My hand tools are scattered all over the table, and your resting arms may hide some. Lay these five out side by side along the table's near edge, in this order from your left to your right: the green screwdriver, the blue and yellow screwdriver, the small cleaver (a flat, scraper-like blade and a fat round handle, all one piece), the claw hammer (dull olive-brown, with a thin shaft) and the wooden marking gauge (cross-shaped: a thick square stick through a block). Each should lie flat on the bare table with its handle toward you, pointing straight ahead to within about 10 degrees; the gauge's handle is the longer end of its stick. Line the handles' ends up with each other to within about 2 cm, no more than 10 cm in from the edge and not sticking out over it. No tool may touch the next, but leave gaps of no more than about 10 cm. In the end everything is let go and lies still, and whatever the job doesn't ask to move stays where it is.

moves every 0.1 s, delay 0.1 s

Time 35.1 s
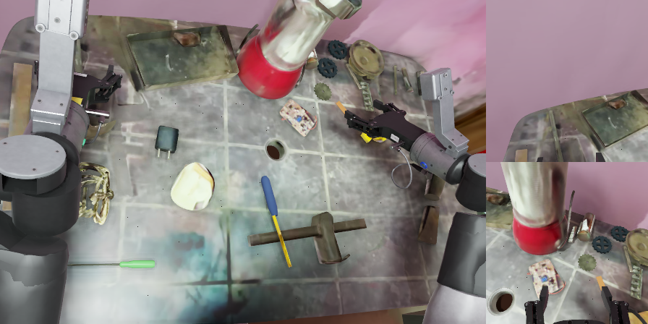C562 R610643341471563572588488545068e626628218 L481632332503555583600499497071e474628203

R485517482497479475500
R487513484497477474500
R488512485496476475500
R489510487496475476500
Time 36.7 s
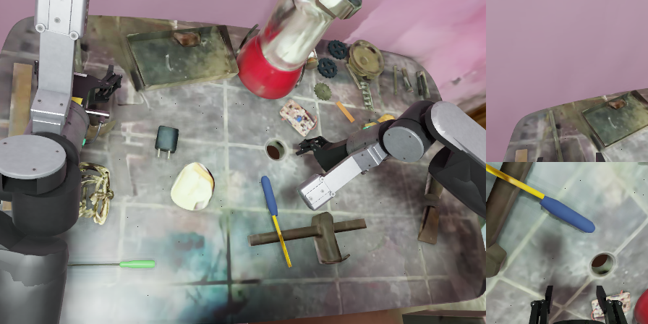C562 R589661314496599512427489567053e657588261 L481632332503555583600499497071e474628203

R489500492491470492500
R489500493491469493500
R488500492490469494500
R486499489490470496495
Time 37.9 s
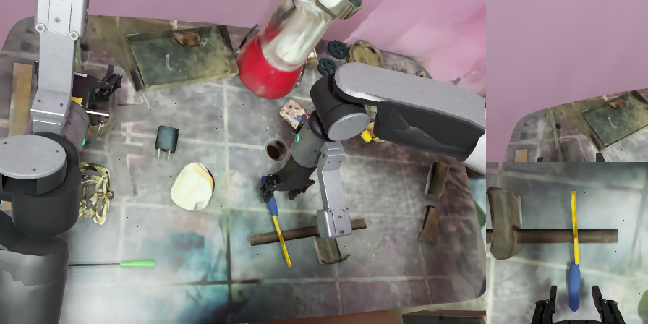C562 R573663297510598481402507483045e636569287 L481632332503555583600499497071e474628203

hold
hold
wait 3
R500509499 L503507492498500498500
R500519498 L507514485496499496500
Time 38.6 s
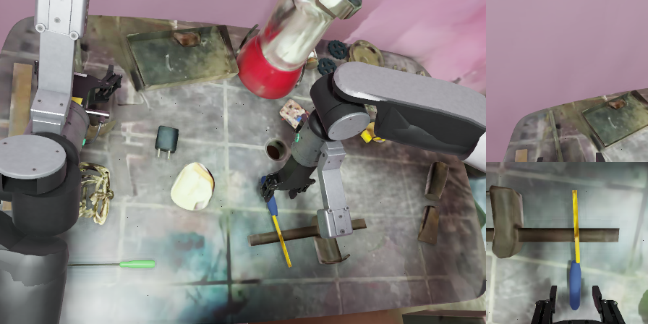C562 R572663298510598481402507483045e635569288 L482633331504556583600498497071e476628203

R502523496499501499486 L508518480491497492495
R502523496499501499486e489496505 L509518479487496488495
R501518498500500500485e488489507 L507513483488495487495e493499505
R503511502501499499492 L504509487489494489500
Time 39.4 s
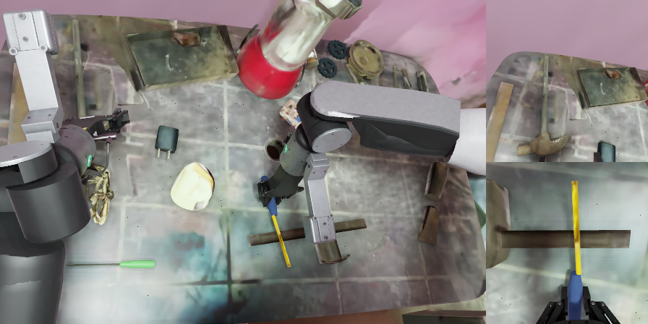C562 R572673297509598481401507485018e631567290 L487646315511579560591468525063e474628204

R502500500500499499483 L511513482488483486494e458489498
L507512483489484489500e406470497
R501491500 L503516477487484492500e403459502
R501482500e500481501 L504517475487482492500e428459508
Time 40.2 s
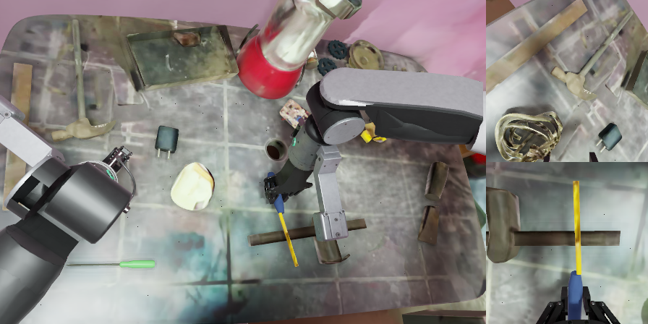C562 R572664297510598481402507484018e629556291 L496658297512592537544462581051e444610210

Re495490501 L510510472488477494494
Re494489501 L513509471488477494500
R501499501 L516508466486481496494
L517507462484484497500
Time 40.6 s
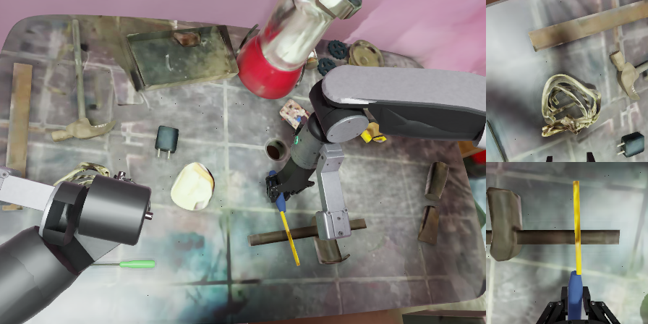C562 R573663297510598481402507484018e628553291 L501662283511597522510477597045e437603218

L516503463487492499495
L516500463491498500500
L514500469495500500500
L511500476497501500500
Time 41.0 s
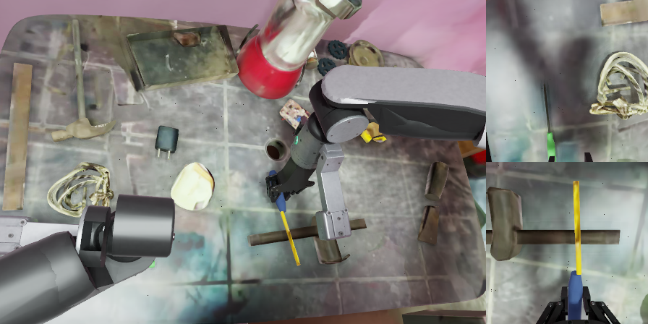C562 R573663297510598481402507484018e628553291 L507663268510599508501492600040e434598225

L506500487
L502499496
hold
hold
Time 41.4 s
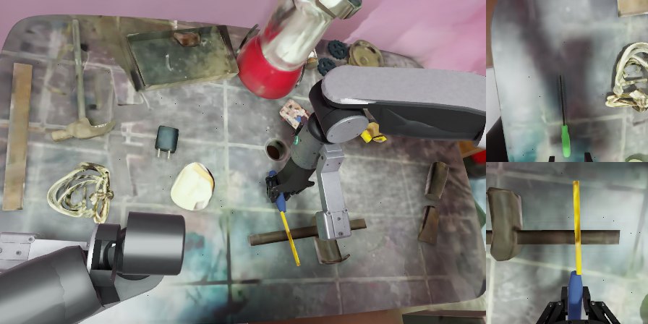C562 R573663296510598481402507484018e628553291 L509663265511599507502493600040e434598225

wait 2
R497492496500505500490 L502510499
R495485492501509500490 L504520499
R494482491502518500490 L503526498500500500486
R494482490503525500490 L502526498500500499486e510517483
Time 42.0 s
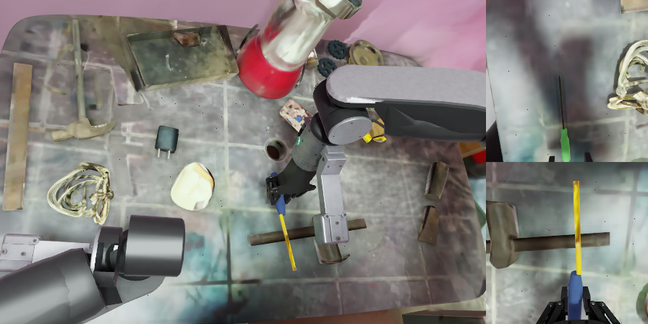C562 R570659293508598480400508500018e630551290 L509669266511599508502492600035e436600224

R495485491502529500490 L501521497499500500485e509516484
R494487491501532500490 L501515497498499500492
R494489492501533500490e514495492 L501507499499500499476
R494490491501533500490e514497492 L500502501500500500480
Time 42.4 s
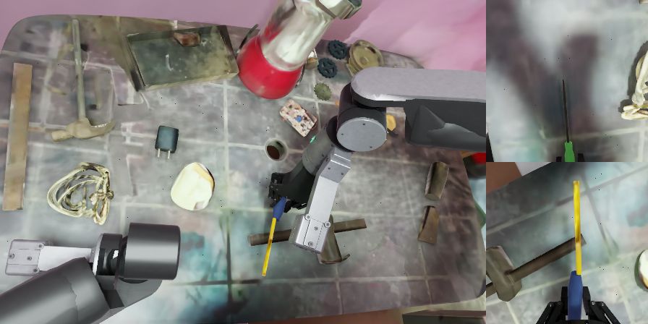C562 R567654289499598480411508545018e636549287 L510675265511599507503493600013e438604220

R495492492500533499490 L499500501501499500488
R493493490499533500490 L500500501500499500488e503505494
R493495489499533501490 L500500500500500500488e504505494
R493497488499533502490
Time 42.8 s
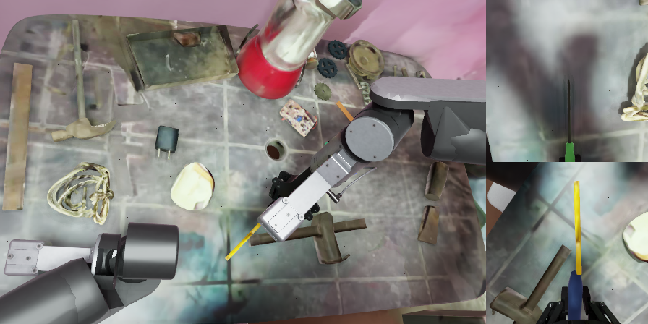C562 R565651286492598483439509579017e641551284 L509675265511599507502493600013e438605219

R493498488498533502490 L500489500
R493499486498533503490e522536485 L500477501
R493500487498530503490e520540484 L500469503
R493502485497527503490 L500468503
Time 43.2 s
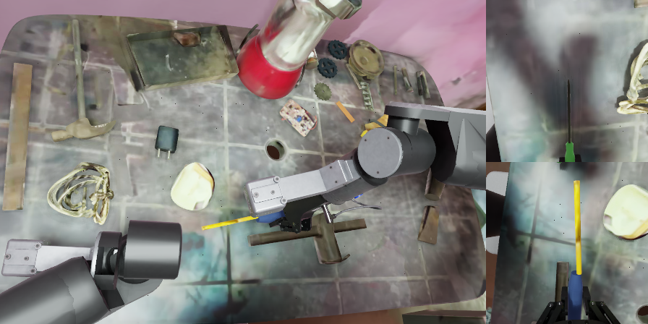C562 R562650283482598489483508598017e649560279 L510670264511599506502494600013e437603221

R494502488497524502490 L498480504
R495502488496522502490 L498493505
R495501491497522501490
R496501492497523500490e503504497
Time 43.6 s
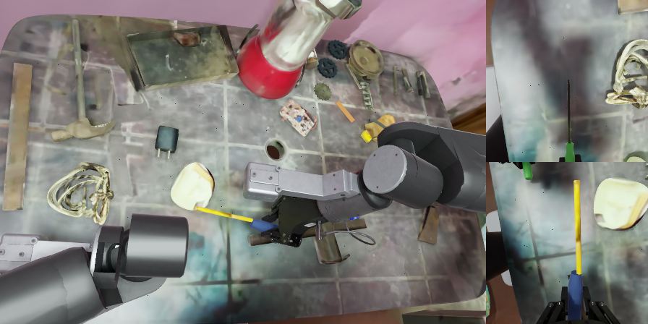C562 R559650278476597494522512597017e653572274 L509663265511599507502493600013e435597226

R495501490496527500490e500496501
R496501492497530499490
R496501491497530498490
R495500488496528497490
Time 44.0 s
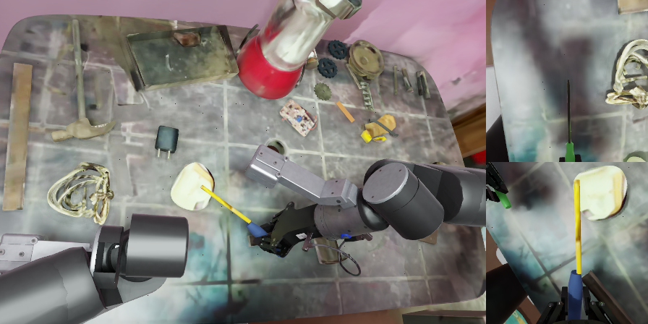C562 R557650274475597499561517578017e652574275 L509663265511599507502493600013e435597226

R494500488496529497490
R493501487497530497490
R494505484497529495490
R492508483497529495490
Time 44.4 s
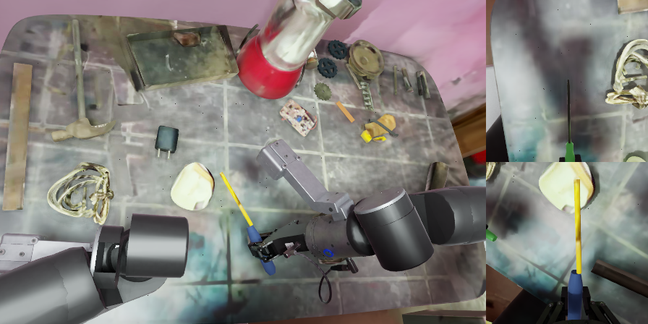C562 R555651271480598505587515547017e646576279 L510663265511599507502493600013e435597226

R490516483497527494490e461506522
R490522482497524493490e453498526
R493532490500512495490
R494540492500503498490
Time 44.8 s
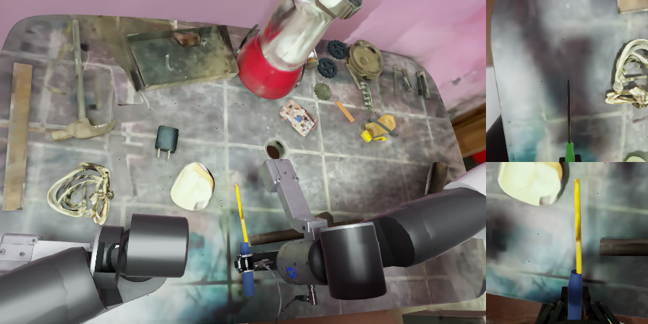C562 R551658265490599507599509512017e633580286 L510663265511599507502493600013e435597226

R499539493
R500533495
R501524498
R501517498
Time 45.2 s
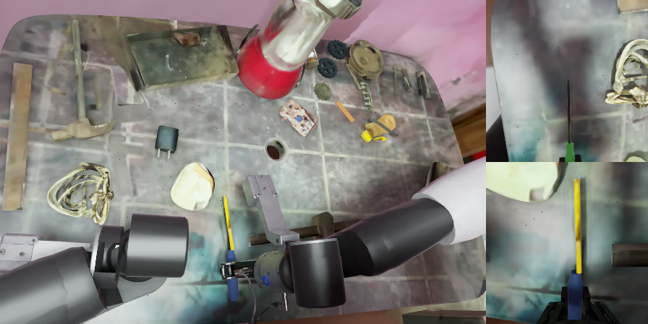C562 R550673263492599506599507510017e628585286 L510663265511599507502493600013e435597226

R500509500500500500514
R500504500500500500513
R499501500500500500510
hold
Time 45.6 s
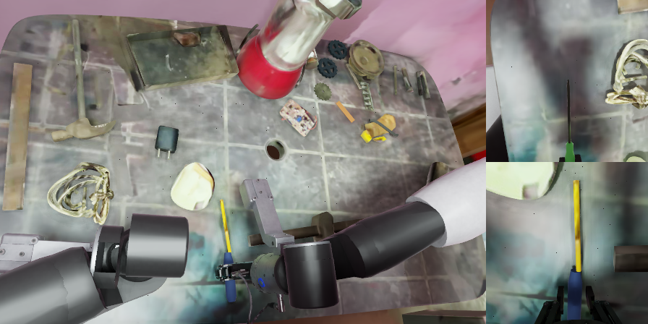C562 R550675263492599506599507510029e627587286 L510663265511599507502493600013e435597226

hold
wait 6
R500487501
R501474501
R509467506501491501500 L507500499500504501490
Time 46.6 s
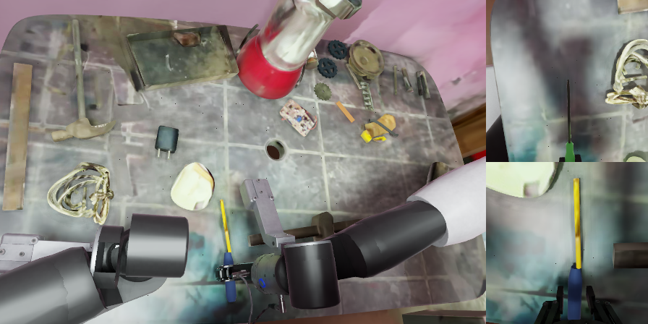C562 R551670262493600505599507510029e629584286 L510663265511599507502493600013e435597228

R517466511501482501500 L515500498500509502490
R523477515502476501505 L518499498501518503490
R524487517503472501505 L516499499503525503490
R528495515502470500506 L514499499503530503490
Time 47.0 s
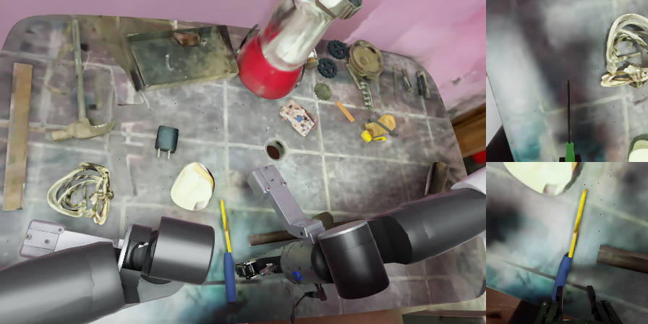C562 R558661266490599503589508544033e639573284 L516663264509599506526492596013e437595237

R527498515502470501500 L515500497503532502490
R527499515502470501505 L515499498503532502490
R527499514502470500500 L514499496503532502490
R527499513503472501505 L514499496504532502490
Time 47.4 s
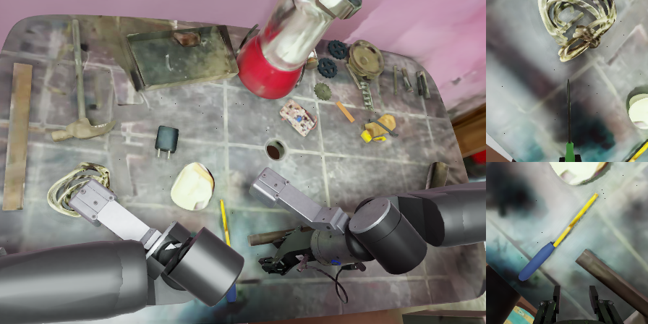C562 R568661270487599500558508581038e651565277 L522663262509599506567489573013e440592247

R526499513503473501500e528495473 L514500495503532502490
R525499510502476501500 L515500494503532501490
R520500509502479501500 L514500495503531501490
R521500509502479501500 L513501492499529501490
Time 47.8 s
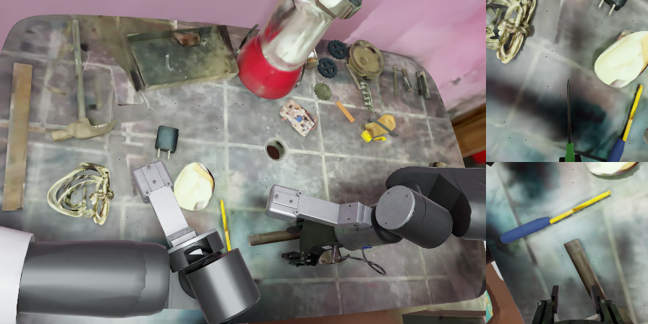C562 R577661275484599499522505597041e660561268 L528663260511599506593488535013e445590255

R522499510502477501500 L514502491496526502490
R526498512502478501507 L513510493492516502490
R528498515503480501507 L513518493490508501490
R526498515503488501500 L508523497494503501490
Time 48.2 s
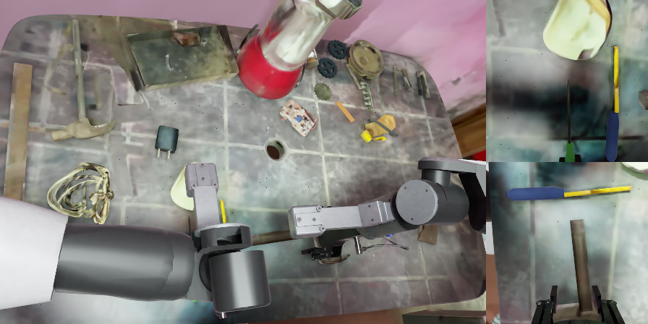C562 R587661278483598496487502599047e664556261 L533667256509599493599492510013e450591259

R523499513501495500500e516507474 L504524498497501500490
R513499507e511513481 L501519497
R504500501 L499514498
L500507499500500500514
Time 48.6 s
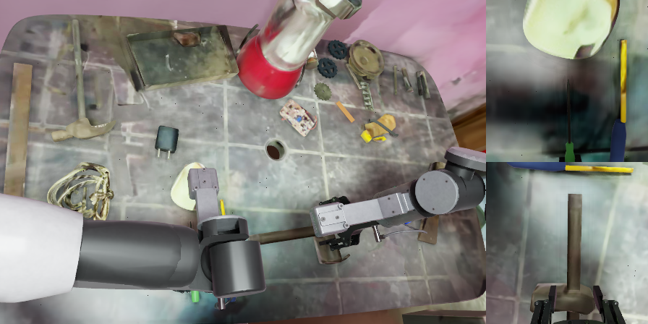C562 R592660282483598496483501598048e668557255 L535675256509599491599492509013e453593260

L500502498500500501512
L500500498499500500510
hold
hold
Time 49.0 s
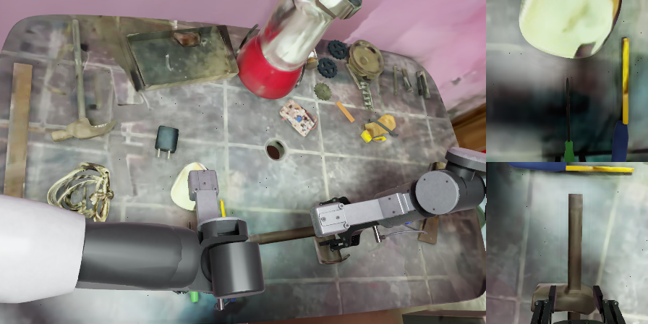C562 R593660282483598496483501599048e668557255 L535675256508599490599493509024e453594260

hold
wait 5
R499511500 L500488501
R498521500 L499476502
R500526499500500500489 L491470517507500500500
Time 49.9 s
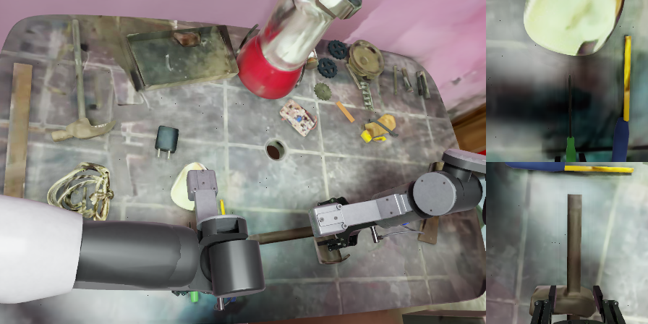C562 R592663282482598497483500599048e668558255 L534672255508599489599493510024e452593259

R501527498500500500489e496516507 L482471529514499501500
R501521498499500499487e498516504 L475482536520498502500
R500516497499500500492 L473492537523499503500
R500508498500500500465 L468499536518499505500
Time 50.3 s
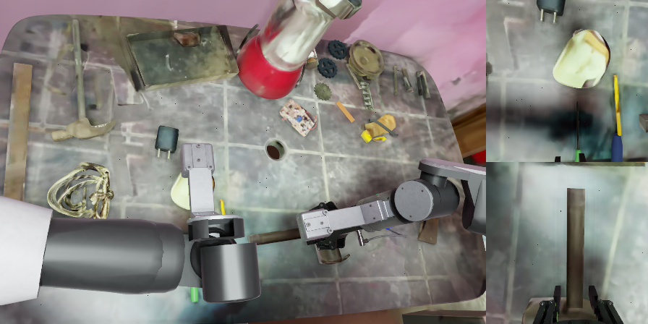C562 R592672282482598497483500599032e666562258 L526663270506598517599492510024e445585258

R500503500500500500468 L466500539513498506500e488478499
R500501501500500499479 L463500547507497508507e493474504
R500501500500500499480 L460499552502497510507
R500500500500500500480 L460498555499496510507
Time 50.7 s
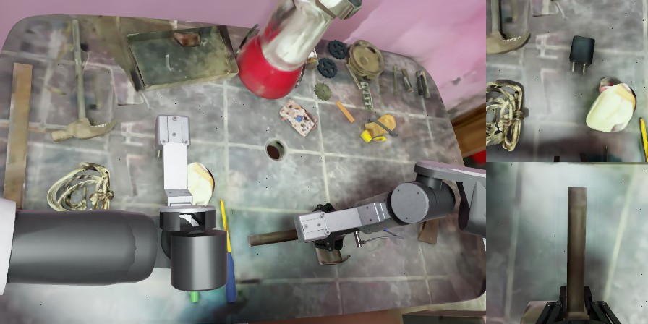C562 R592673282483598497483500599021e666563259 L512664287496596526599502511030e442578257

L461497556497495509500
R501491500 L462497555494496507500
R501482500 L463497555492496505500
R500476503 L463496556492496503505
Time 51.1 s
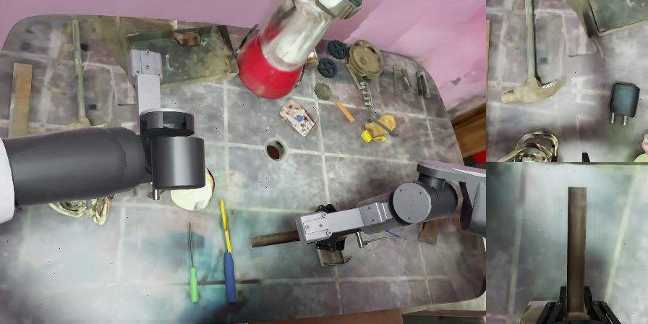C562 R592670281483598496483501598021e667562257 L497664308484598515598513515033e443575260

R499474504 L463496556492496502505
R499483504 L466499548493496501500
R499493504 L472503541495497499500
R500499502 L479502531497498500500
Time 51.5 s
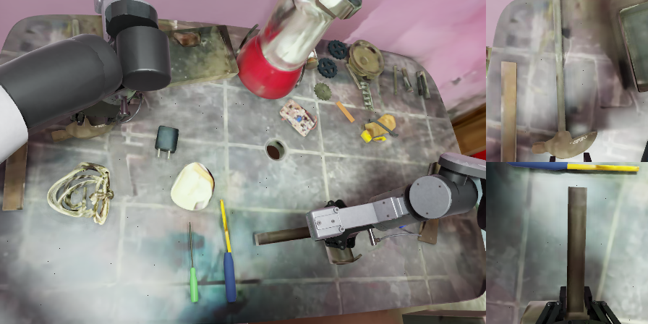C562 R592663281483598497483500599021e668560254 L483663328482598505597517516038e448579263

L484499524
L494498513
L498498506
L501499502
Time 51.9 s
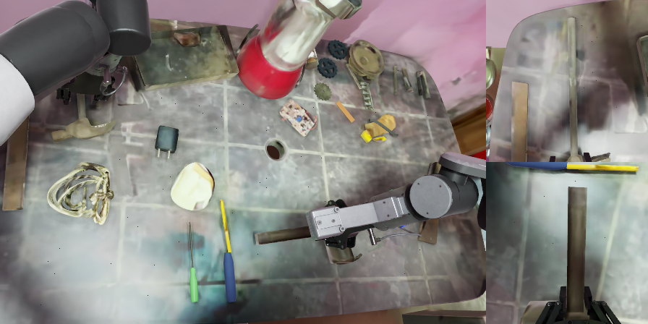C562 R592663281483598497483500599021e668560254 L479663334482598503597517518038e451580266

L501499501
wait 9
R505500502500495499490 L499510501
R511500504500490499490 L498519502
R513500505501482498490 L498526498499499500487
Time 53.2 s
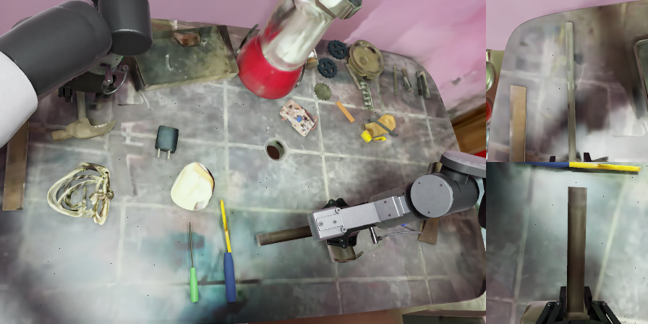C562 R594663282484599496475500597021e668560254 L479666335482598505597517518038e452581266

R514500504502477498490 L498527497499499500487
R512500503501472498490e500502499 L499521497499499500485
R512501503501470498490 L499516497499499500492
R512502503500470498490 L499508498499500500477
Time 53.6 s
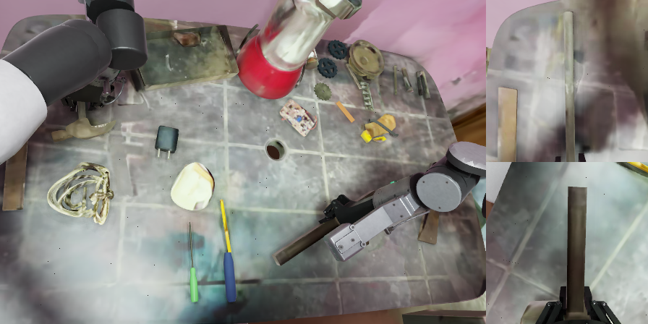C562 R598663284488599494443498582021e668559254 L479673335482598504597517518022e454583266

R513501502499470498490 L499504497499500500480
R513500505500469498490 L499502498500500500489
R513500504500469498490 L499502499500500500489
R512501504498469499490 L499501498499500500489
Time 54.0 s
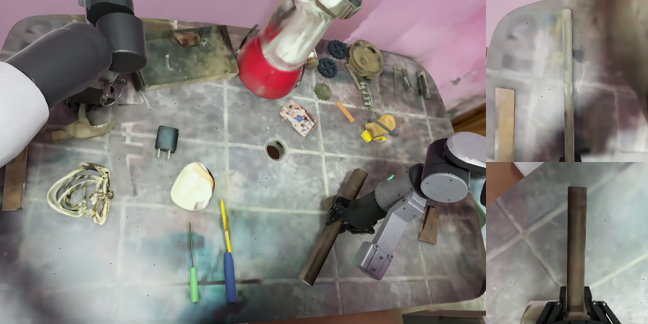C562 R603663285495599489410500543021e667558257 L479674335482598504597517518012e454584267

R512501504498469499490 L499501498
R512503505498472499490e497503506 L499490499
R510504503498475500490e497505505 L499478499
R509508501498479500490 L499469502
